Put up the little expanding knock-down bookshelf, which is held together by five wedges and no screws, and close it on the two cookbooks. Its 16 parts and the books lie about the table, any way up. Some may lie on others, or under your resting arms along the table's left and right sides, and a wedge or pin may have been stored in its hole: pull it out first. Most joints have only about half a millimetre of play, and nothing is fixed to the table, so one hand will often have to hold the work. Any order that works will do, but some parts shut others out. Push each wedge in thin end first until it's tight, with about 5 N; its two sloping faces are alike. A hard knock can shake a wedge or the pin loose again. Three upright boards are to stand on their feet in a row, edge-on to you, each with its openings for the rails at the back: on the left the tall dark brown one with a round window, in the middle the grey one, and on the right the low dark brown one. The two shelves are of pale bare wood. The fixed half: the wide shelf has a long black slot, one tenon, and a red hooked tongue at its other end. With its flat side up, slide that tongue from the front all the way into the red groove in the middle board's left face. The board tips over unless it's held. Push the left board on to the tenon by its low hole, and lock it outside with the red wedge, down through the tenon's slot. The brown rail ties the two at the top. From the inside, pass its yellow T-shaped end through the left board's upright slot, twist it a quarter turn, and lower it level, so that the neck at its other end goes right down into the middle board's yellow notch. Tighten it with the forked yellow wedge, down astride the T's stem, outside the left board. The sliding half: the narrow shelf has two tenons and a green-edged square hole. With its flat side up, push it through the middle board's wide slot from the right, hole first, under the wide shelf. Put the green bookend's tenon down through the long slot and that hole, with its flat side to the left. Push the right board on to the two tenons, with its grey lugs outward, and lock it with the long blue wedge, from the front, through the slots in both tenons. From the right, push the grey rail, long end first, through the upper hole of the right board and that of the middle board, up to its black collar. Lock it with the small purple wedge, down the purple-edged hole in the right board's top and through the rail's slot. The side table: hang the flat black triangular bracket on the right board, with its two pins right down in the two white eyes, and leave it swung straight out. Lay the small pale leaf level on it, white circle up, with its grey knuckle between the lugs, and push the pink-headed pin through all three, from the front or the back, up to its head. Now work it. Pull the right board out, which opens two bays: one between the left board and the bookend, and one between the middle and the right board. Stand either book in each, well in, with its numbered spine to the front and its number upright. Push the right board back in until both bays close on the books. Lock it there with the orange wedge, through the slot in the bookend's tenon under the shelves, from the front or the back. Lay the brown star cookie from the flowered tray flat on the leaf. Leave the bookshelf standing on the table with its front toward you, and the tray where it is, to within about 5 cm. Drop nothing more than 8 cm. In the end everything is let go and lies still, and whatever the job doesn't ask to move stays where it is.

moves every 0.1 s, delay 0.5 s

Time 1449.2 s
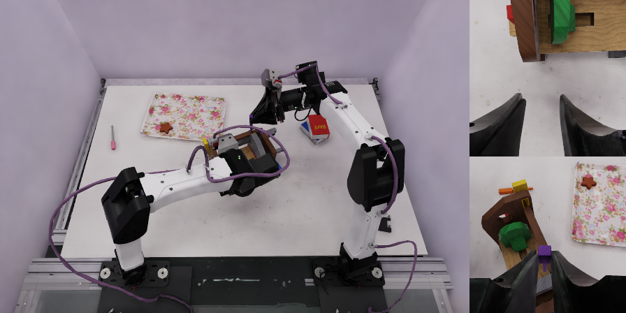C559 R512681393404529497498503600011 L497708356476573564592496539038

L494499505503499504500
L494498504503499504500
L494497504503499504500
L494497504503499504500
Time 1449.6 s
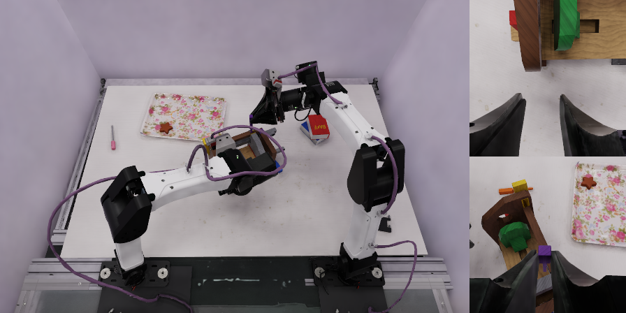C559 R512681393404529497498503600011 L495710358474573563591496541038

L494498503503499504500
L495499502502500503500
L496500501
L498500499
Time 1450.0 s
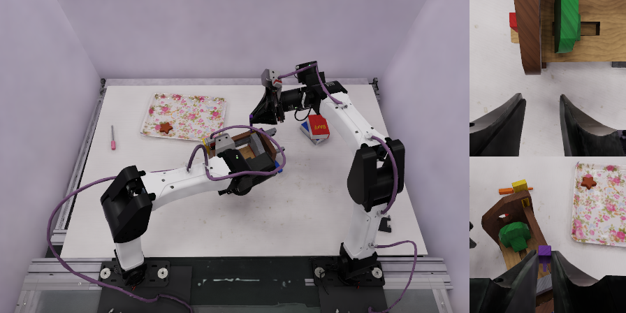C559 R512681393404529497498503600011 L495710358474573564591496541038

L498501499
L498501498
L499501498
L499501498
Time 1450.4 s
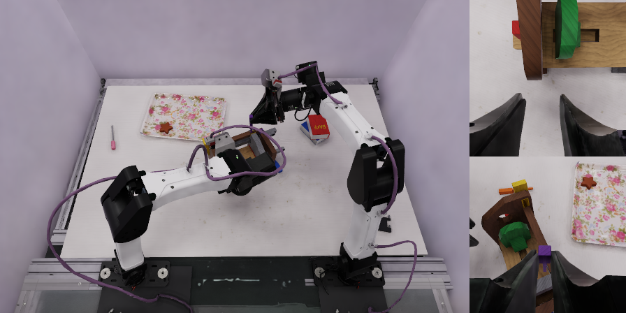C559 R512681393404529497498503600011 L494709360473570566591496542038

hold
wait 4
L501507507500501499492
L501513513500502499492
L501513514500501499494
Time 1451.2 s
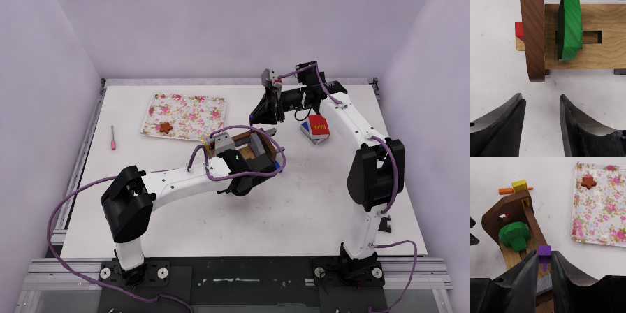C559 R512681393404529497498503600011 L494710360472570566591497542038

L501512515
L503512514
L501514512
L502510510
L504507509500500498500
L504506508
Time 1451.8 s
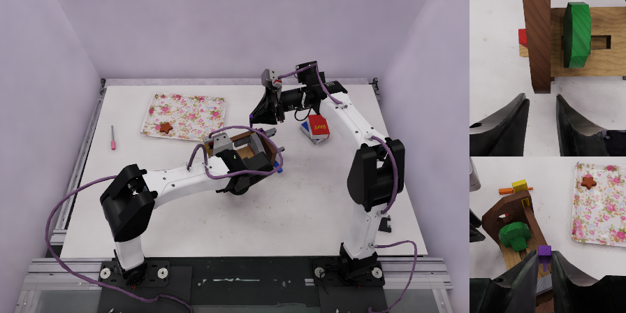C559 R512681393404529497498503600011 L491713362471570565591500541031

L503507507
L502508508
L501509507
L502508507
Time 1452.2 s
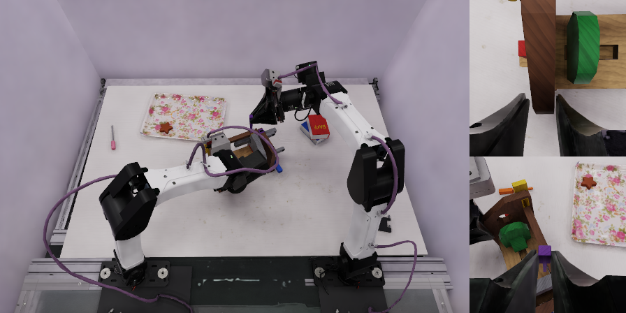C559 R512681393404529497498503600011 L489716364470569566591500541031

L504506506
L506503505
L506502504
L506502503
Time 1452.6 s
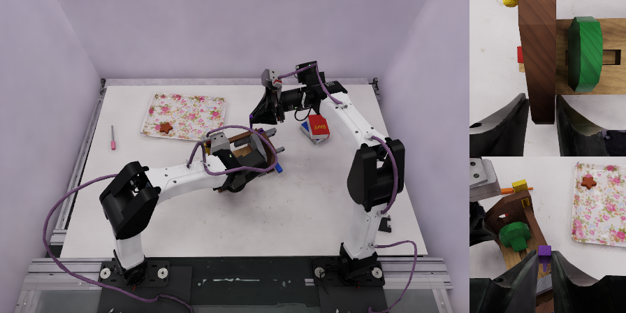C559 R512681393404529497498503600011 L489718365469569565591501541031

L505502503
L505502503
L505502502
L504502501
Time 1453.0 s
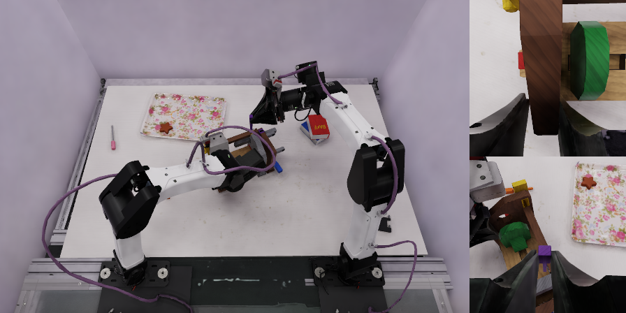C559 R512681393404529497498503600011 L488719366469569565591501541031

L503502500
L502502500
hold
hold
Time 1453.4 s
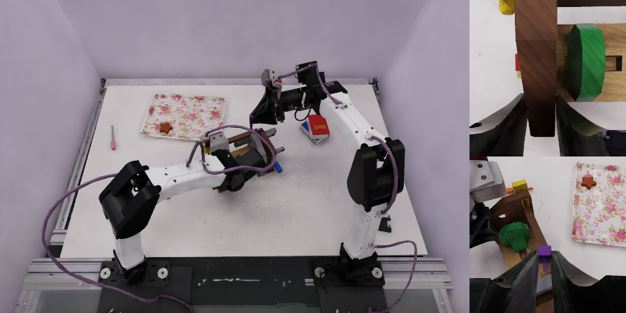C559 R512681393404529497498503600011 L488719367470569566591500541031

hold
hold
L500499500500499501470
L500499500500499501470
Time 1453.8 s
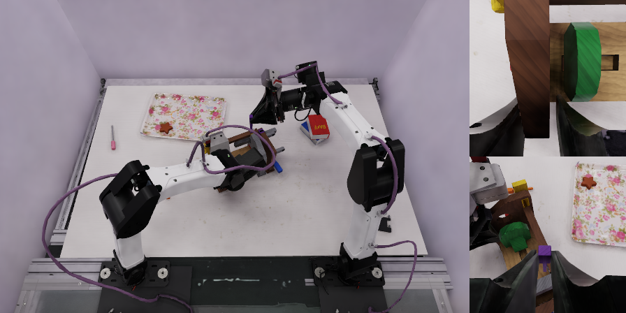C559 R512681393404529497498503600011 L489719367471570565591498541031

L500499500500499501481
L500499500500499500488
L500499500500499500487
L500499500500500500487
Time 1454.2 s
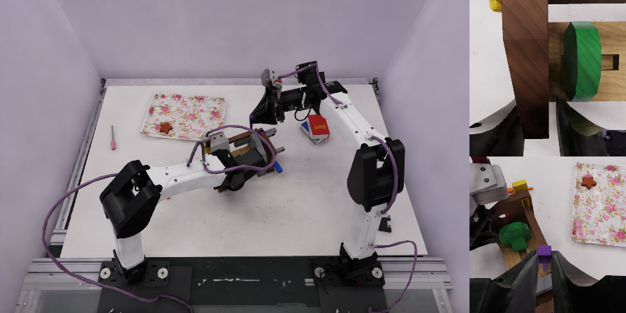C559 R512681393404529497498503600011 L489719367471570565591499541025

hold
hold
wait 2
L496498505501505501490
L492497511501510502490
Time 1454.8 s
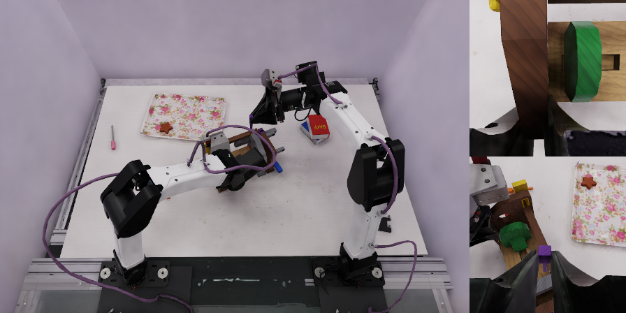C559 R512681393404529497498503600011 L489720367471570565591499541014

L487498512501513502490
L483498512501514501490
L481498511501514502490
L479498510501514502490
L478498510501514502490
L477498510501514503490
L477498510501514503490
L477498510501514503490
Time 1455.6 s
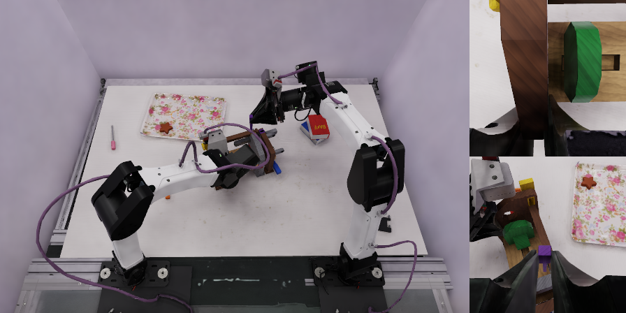C559 R512681393404529497498503600011 L487720370477570567594499533014

L477499509502514503490
L477499508502514503490
L476499508502513503490
L476500507502511503490
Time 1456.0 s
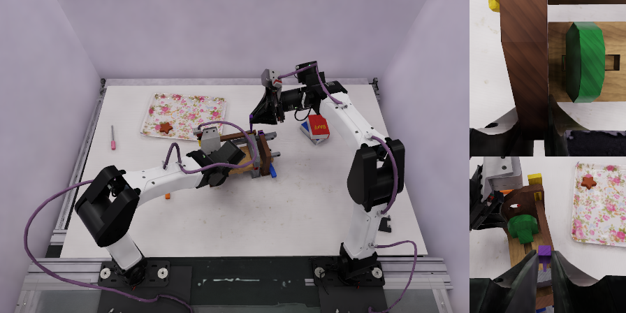C559 R512681393404529497498503600011 L482720372485571569597498522014

L479500506502508503490
L481500505502506503490
L483500504502505503490
L482500504502504503490
